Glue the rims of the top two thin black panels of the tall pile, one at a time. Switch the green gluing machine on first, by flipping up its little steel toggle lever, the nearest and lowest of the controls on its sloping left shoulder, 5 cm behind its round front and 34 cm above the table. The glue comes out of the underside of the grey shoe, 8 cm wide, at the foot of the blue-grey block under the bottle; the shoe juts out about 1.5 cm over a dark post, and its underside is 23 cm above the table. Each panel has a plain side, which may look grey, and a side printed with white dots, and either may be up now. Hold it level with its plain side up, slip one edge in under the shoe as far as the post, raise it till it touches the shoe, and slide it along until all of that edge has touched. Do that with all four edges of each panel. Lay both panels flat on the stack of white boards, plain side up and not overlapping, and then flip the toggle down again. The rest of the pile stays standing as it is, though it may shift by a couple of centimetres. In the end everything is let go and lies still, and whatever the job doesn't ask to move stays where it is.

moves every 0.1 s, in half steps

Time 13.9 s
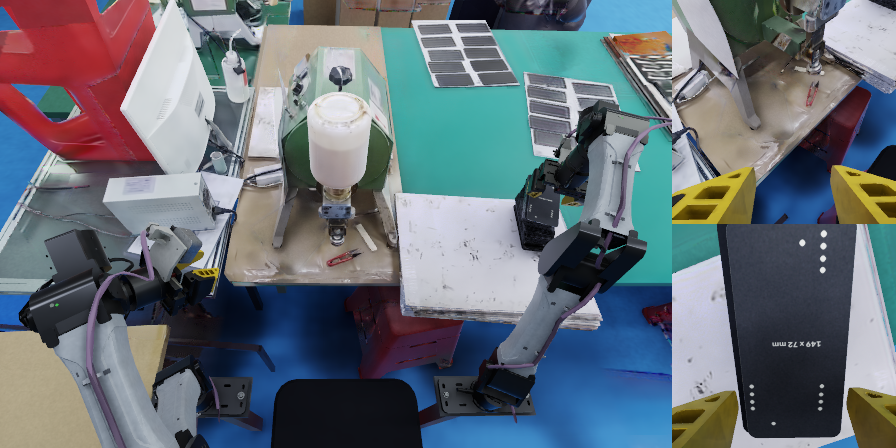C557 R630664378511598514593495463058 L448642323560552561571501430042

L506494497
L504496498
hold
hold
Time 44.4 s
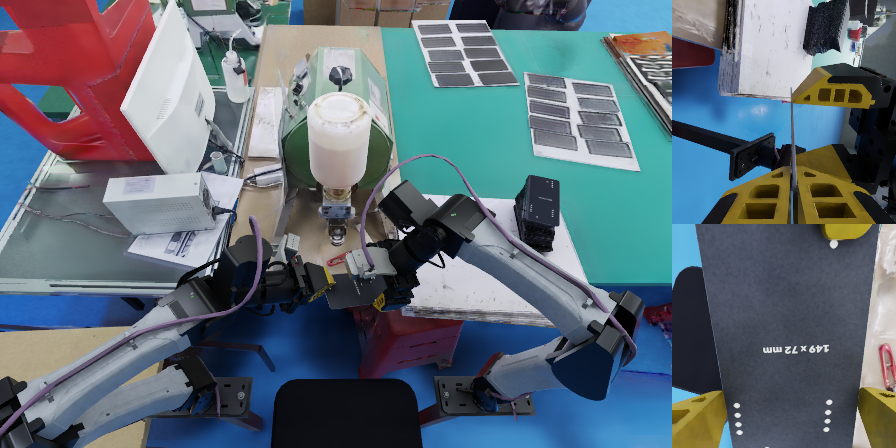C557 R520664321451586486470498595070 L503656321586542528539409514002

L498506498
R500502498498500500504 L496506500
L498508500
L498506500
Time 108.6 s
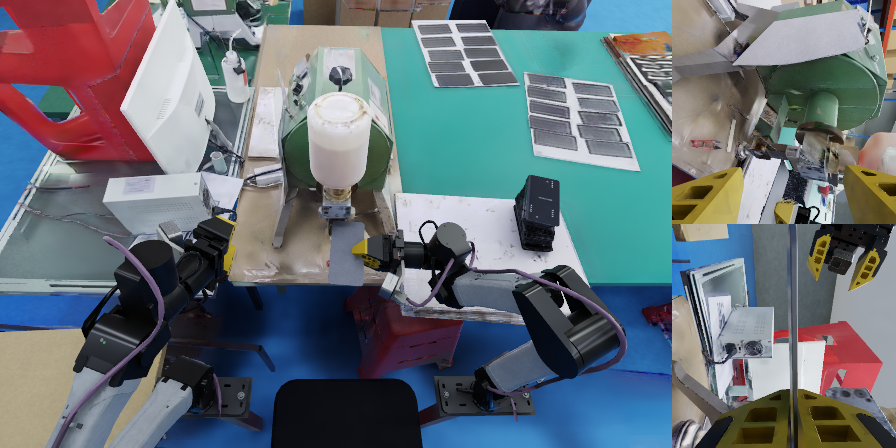C557 R512663341400497505503400495001 L456641337539532586520406526056

R496498522
R496498522
R496498522
R500500500500500500500
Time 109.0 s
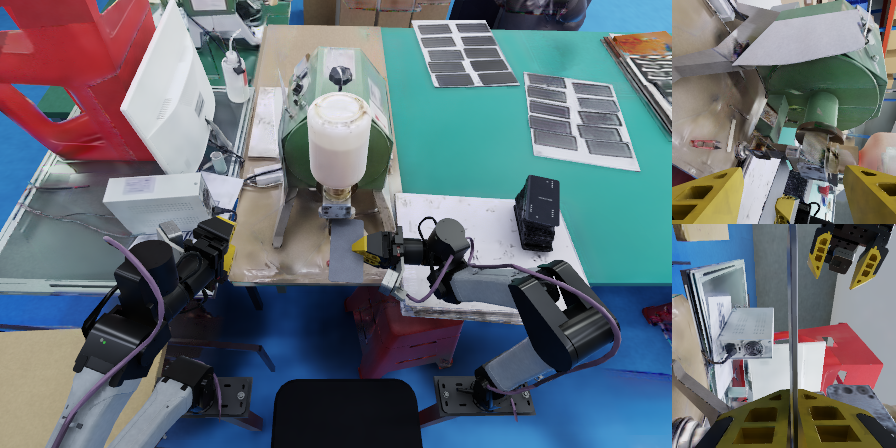C557 R512663343400497503503400495001 L456641337539532586520406526056

hold
hold
hold
R500504498
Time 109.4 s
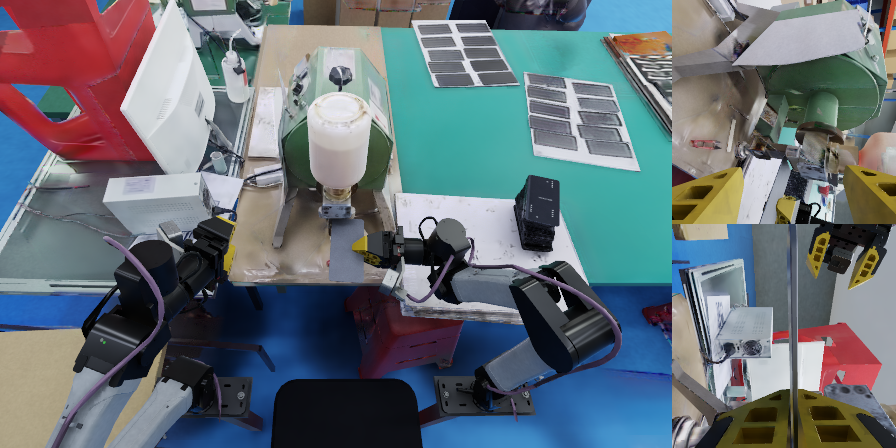C557 R512663343400497503503400494001 L456641337539532586520406526056

R498504496
R499504494
R498500496
R500500496
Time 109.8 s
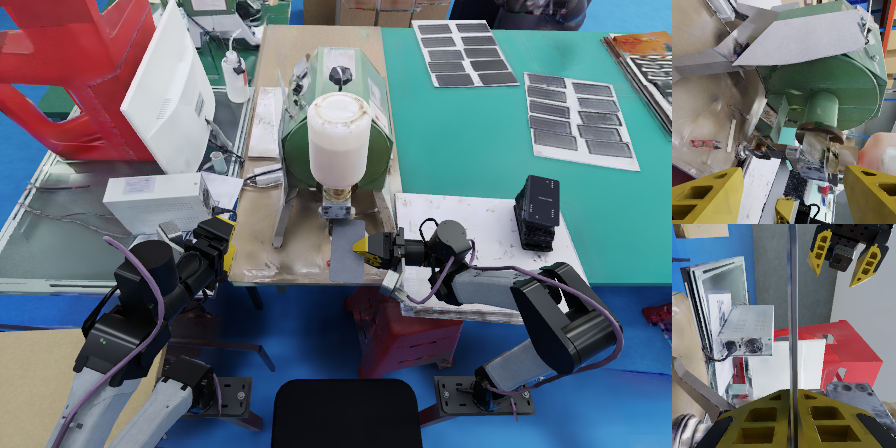C557 R513663342400497505503400495001 L456641337539532586520406526056

hold
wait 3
R496498500500490500500
R494498501502484500500
R494492503502484500500
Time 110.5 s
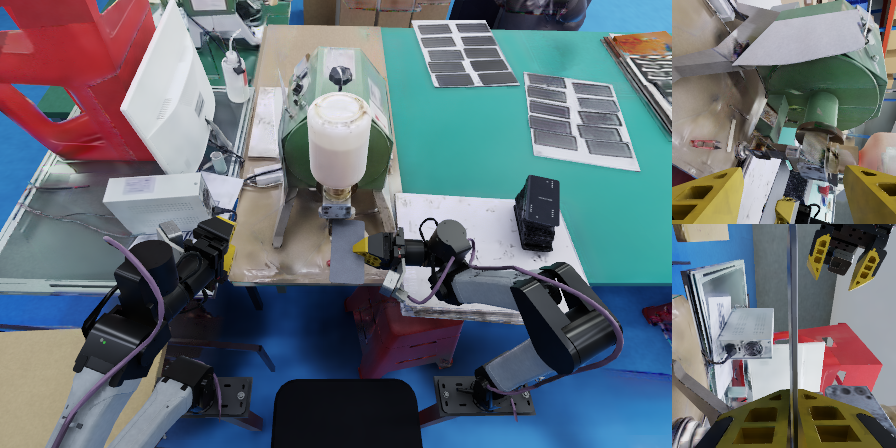C557 R512663342400497502503400495001 L456641337539532586520406526056

R494488503502488500500
R496482502500492500500
R498482504
R498478504
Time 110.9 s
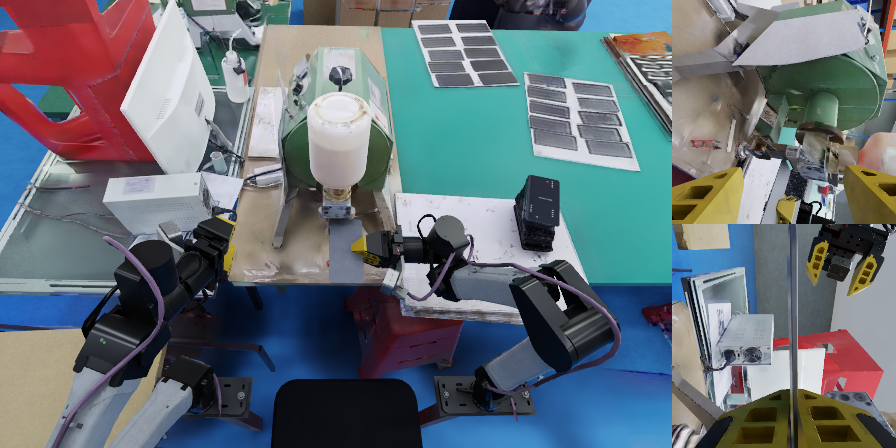C557 R512662342400497499503400495001 L456641337539532586520406526056

R498472504
R500472504
R500472504
R500472502
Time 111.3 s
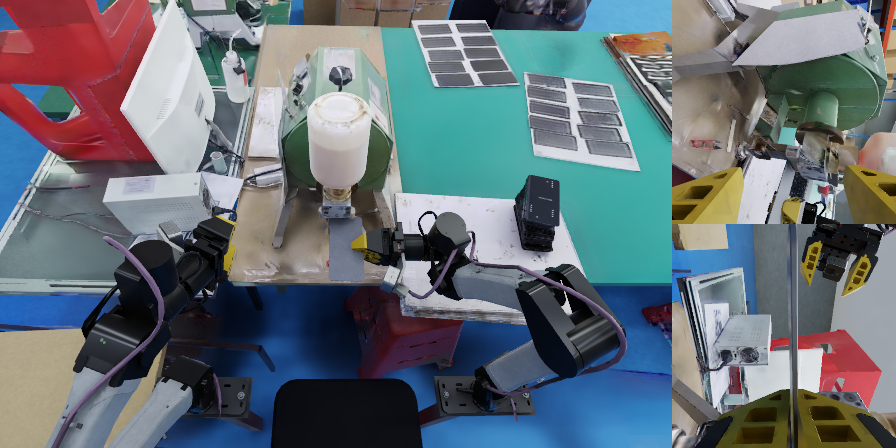C557 R512660342400498499502400495001 L456641337539532586520406526056

R500470502
R500466504
R500462504506496504500
R498464504508496505500
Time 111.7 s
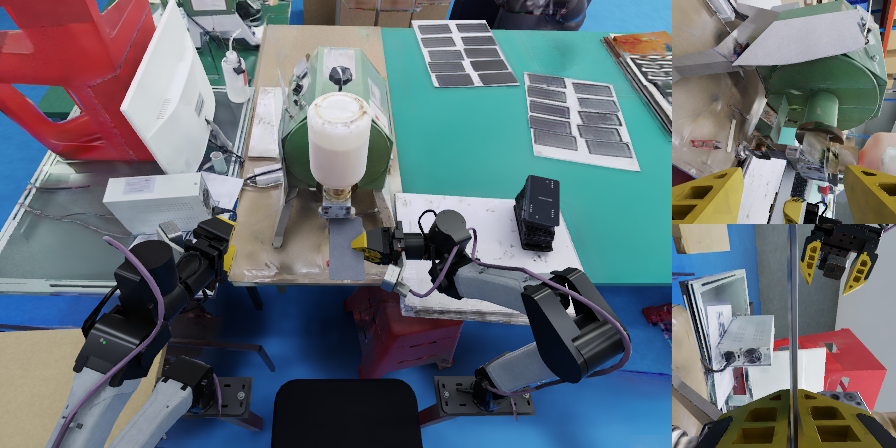C557 R512659342400499499501400498001 L456641337539532586520406526056

R500466504508496505500
R500466504510498505500
R500466504510498505500
R500468504510498505500
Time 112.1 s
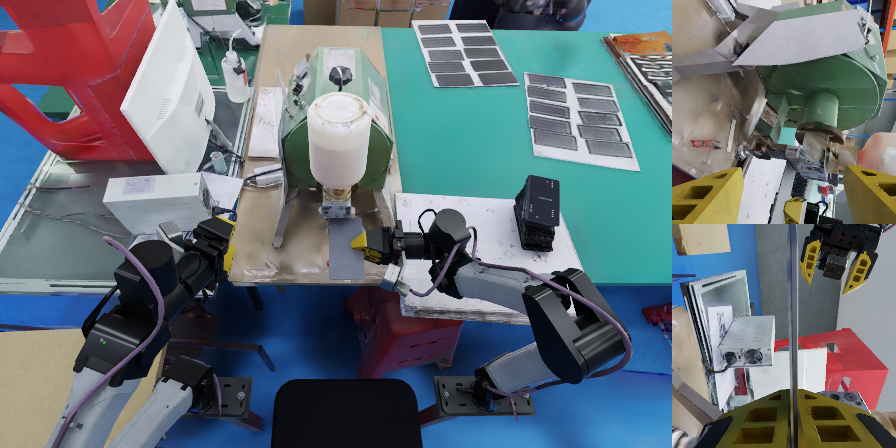C557 R511659342400499499501400499001 L456641337539532586520406526056

R500468504509498507500
R500468502511498507500
R500500500500500500500
hold
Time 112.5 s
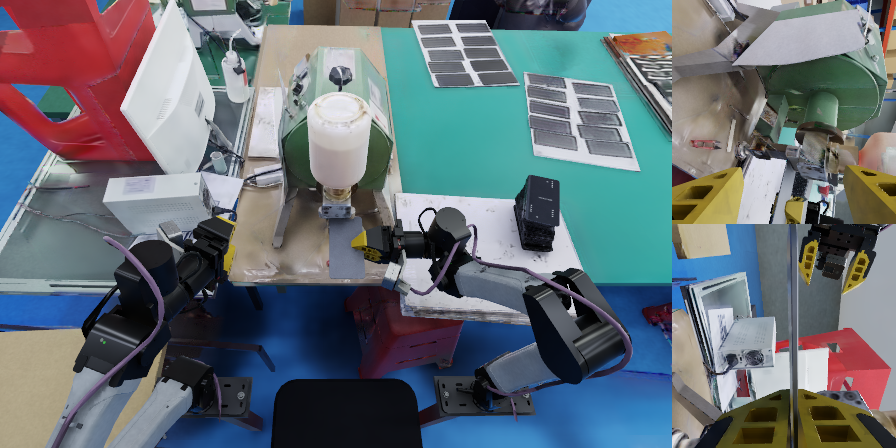C557 R511658342400499498501400501001 L456641337539532586520406526056

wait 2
R498502502506502502500
R494504503514502505500
R486504503514502505500
R478504504516502505500
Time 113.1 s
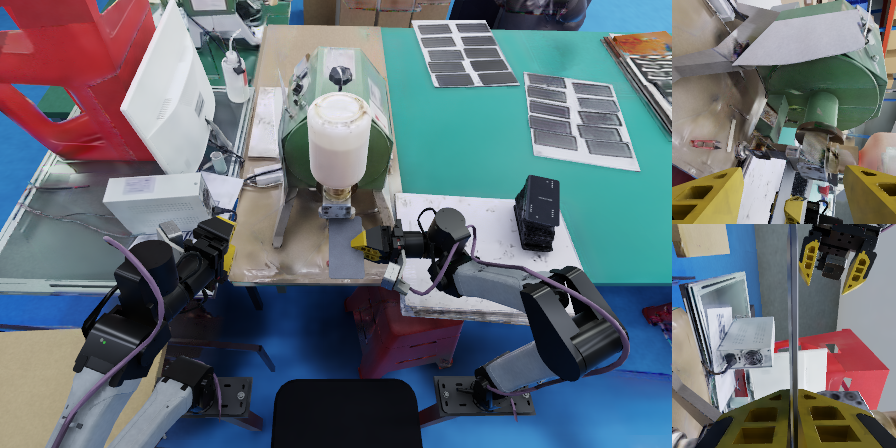C557 R511659342400499498501400500001 L456641337539532586520406526056

R470502503512502503500
R464500503510502501500
R460498503508502499500
R458498503506500499500
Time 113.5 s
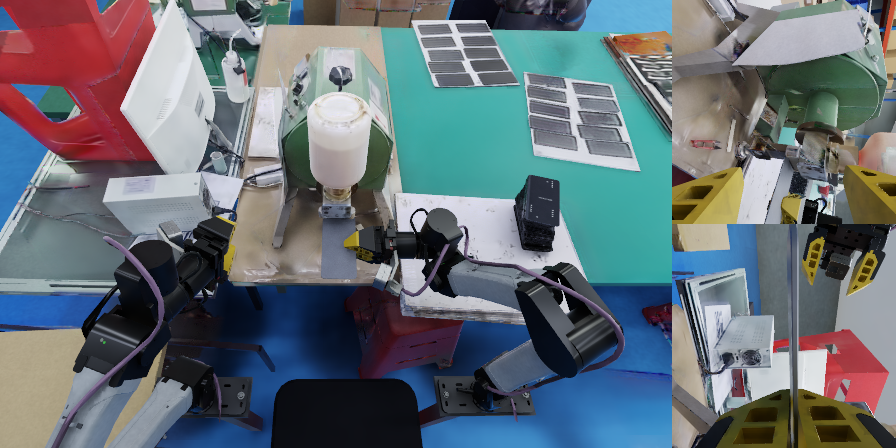C557 R507659343400499499501400497001 L456641337539532586520406526056

R456498502
R456498502506500499500
R456498502
R456500502504500496500
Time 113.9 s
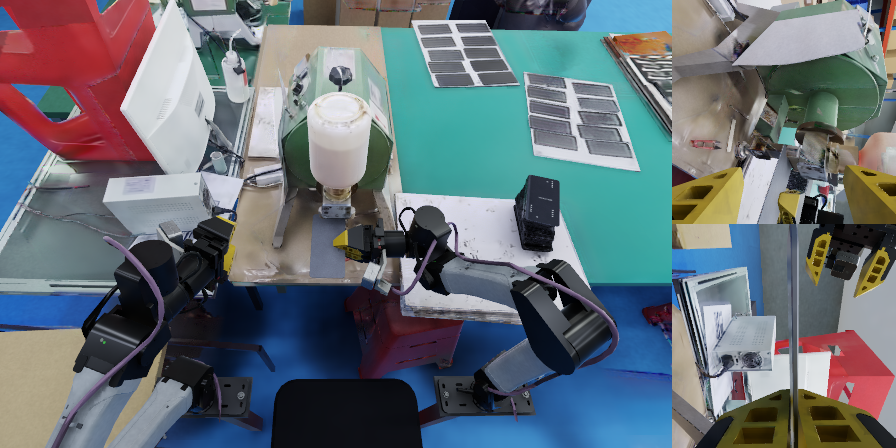C557 R502659343400501500499400497001 L456641337539532586520406526056

R468500501
R478500500
R486500501
R488500499
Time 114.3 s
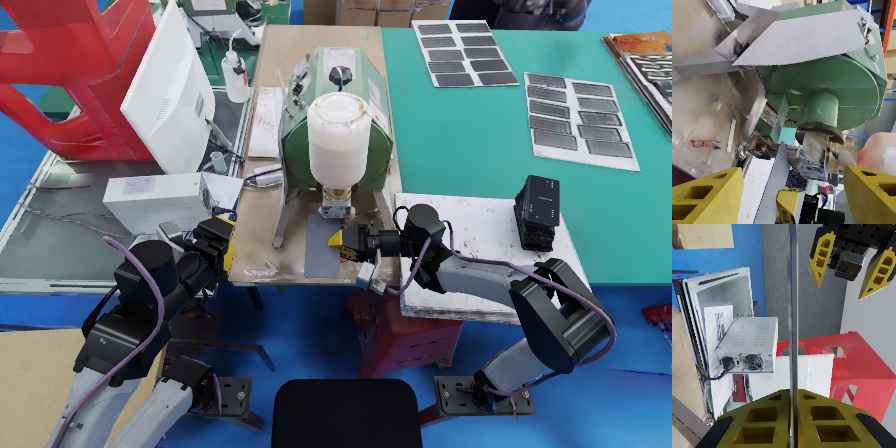C557 R500659343400502500498400497001 L456641337539532586520406526056

R489512489
R492524479
R502526452504500502500
R516528427
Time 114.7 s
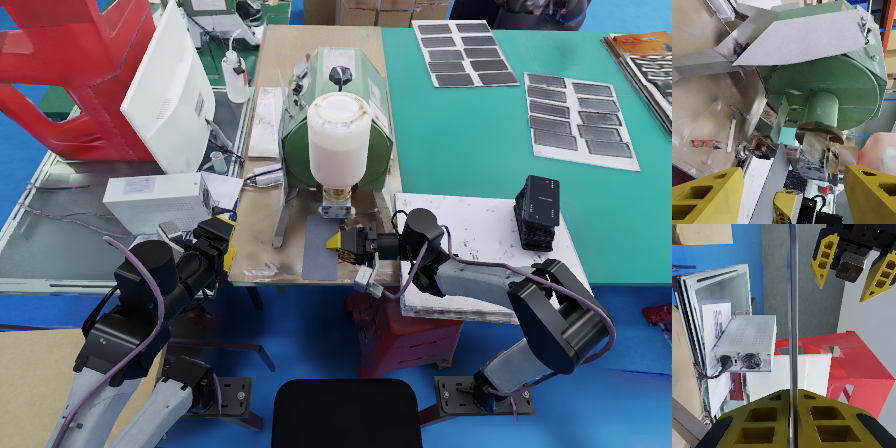C557 R499660340400501500499400494001 L456641337539532586520406526056

R520526427498500500500
R538522449490514495500
R555530470481530488500
R570544482470542479500
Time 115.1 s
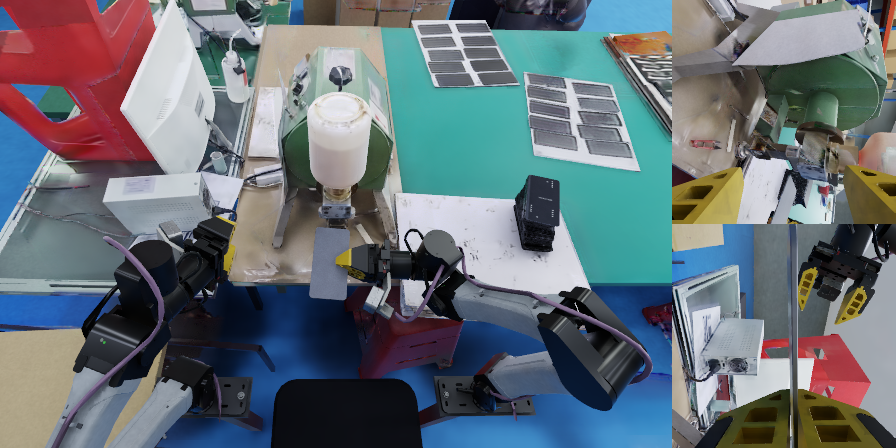C557 R505655331400497506502401488001 L456641337539532586520406526056

R575554492462548475500
R577572510456552470500 L496500496507508511486
R580594523449554466500 L495500492512516523486
R585610539445554465500 L493500485517524534492
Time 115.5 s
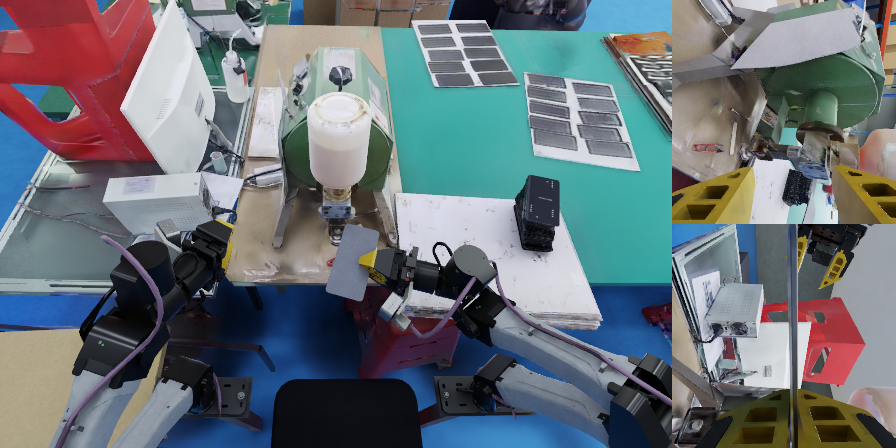C557 R516650329404500528498400492001 L455640337539531587526406522043

R590616550443556465500 L498504482519530538500
R569616542446542469500 L505508482513528531500
R565614542448538474500 L509508483512530529500
R569606544450536476500 L510510481511530531500
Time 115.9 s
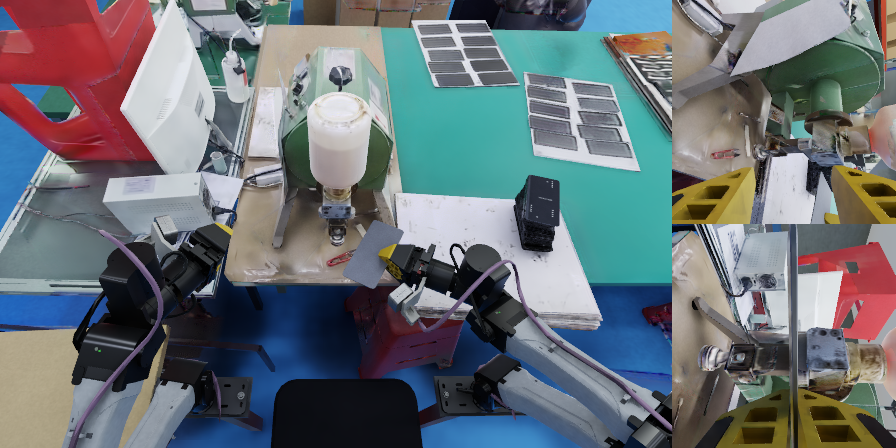C557 R526657337413514548488401507001 L454640336543530585542410511043

R567592542455534480500 L503508484510526529500
R569578542459536483500 L506506480512528529500
R569568542463536485500 L506500480513530531500
R565560540465534487500 L508496481514528527500
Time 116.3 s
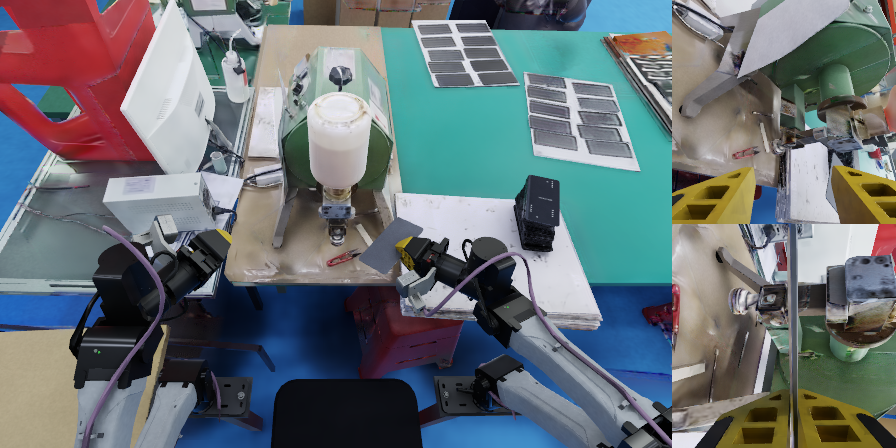C557 R537662345425524561484403519001 L452641334546532583555416502043

R569562542465534487500 L508494481516530529500
R571566544463536487500 L508498481514530529500
R565568540465532487500 L505500482512528527500
R567568538465534487500 L508500481514530529500
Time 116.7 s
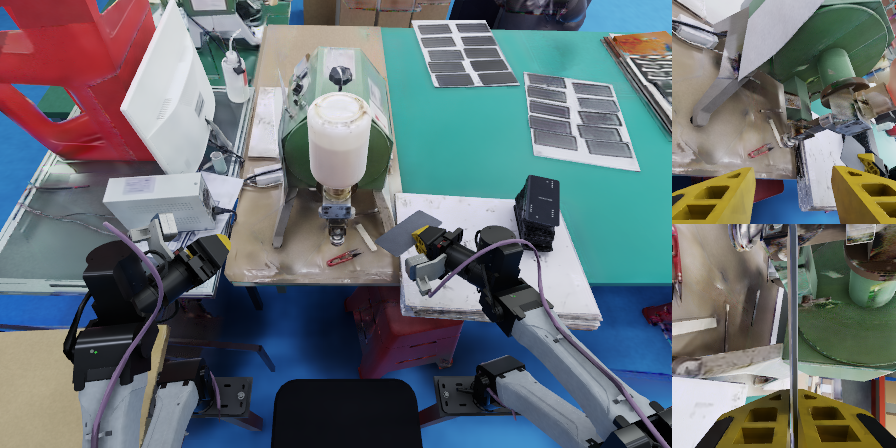C557 R547664353438533571484406529001 L452641333550533580566425490043

R571568538465536487500 L508500481514532529500
R567564536467534487500 L508498481514528527500
R571564536467534487500 L508498481514530527500
R573566536467536489500 L508500479514530529500
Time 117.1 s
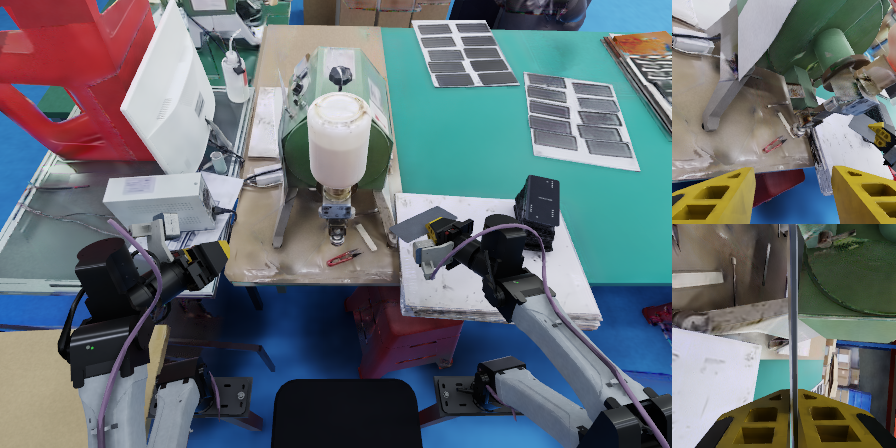C557 R557667361453541578485409539001 L451641331553536577574437478043

R570564532467534489500 L506500480512528525500
R571564534467536489500 L508500479512528527500
R573564534467538489500 L508502479514530527500
R570562530469536491500 L508500479512528525500
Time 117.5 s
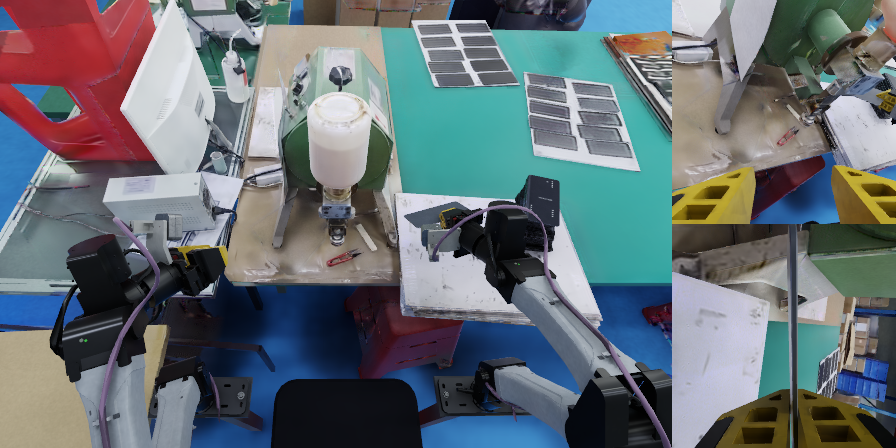C557 R567669369469549581487413547001 L450641330555539574580450466043

R574566530469538491500 L506500478514528525500
R576566530466540493500 L506500476514530527500
R568564526468536495500 L506500478512528523500
R565572519470534496500 L508500477514530525500
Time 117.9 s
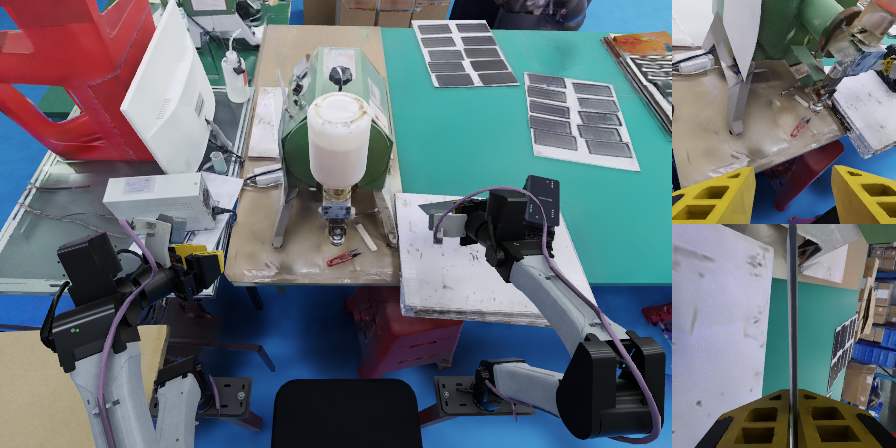C557 R577672377485556582490417555001 L449641328557543570582465455043

R561580513470532498500 L508502475514532527500
R548574504474526500500 L510500479512526521500
R534576499478522500500 L508498479512528521500
R523574494482516502500 L508498477512526519500
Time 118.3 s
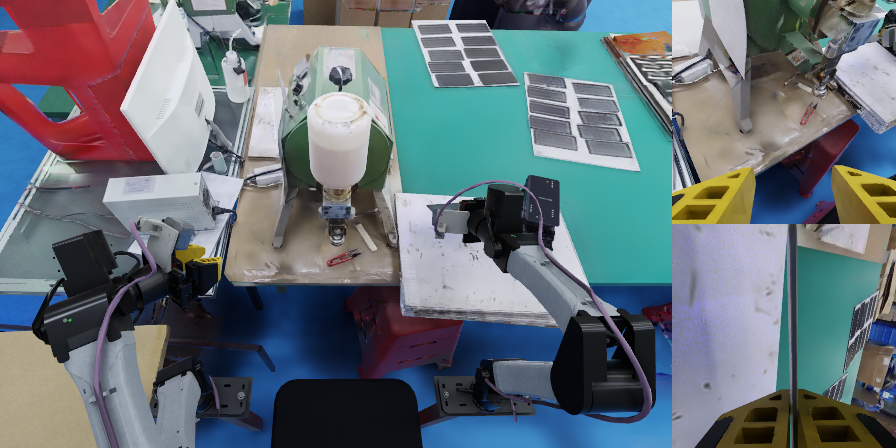C557 R583678380495561579493420560001 L448641326558547567581481444043

R519578494484514503500 L506496478510526519500
R513582487484510505500 L510498479509524515500
R512582481484508505500 L512498481507522511500
R510580479483508507500 L511496483507516507500
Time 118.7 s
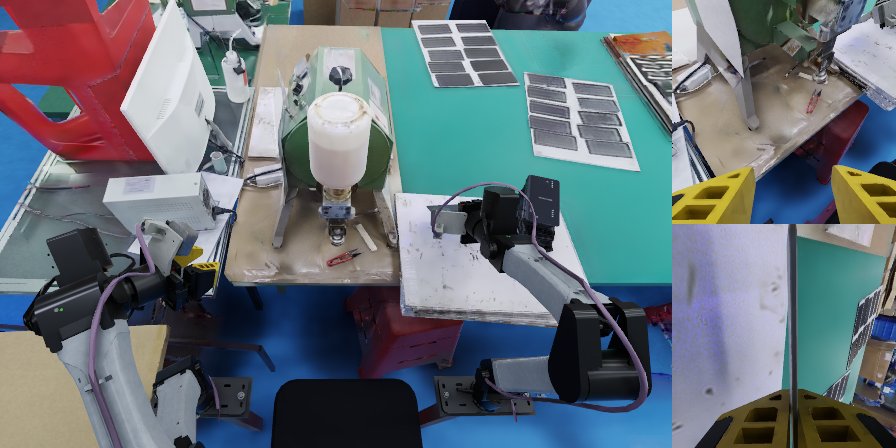C557 R583682382497561580494420560001 L448642325558550564576493436043

R510576479483508507500 L511494485506514504500
R508574479483508507500 L509494485504512502500
R508574477483508507500 L507494487504512502500
R508576477484508505500 L507496489502510500500
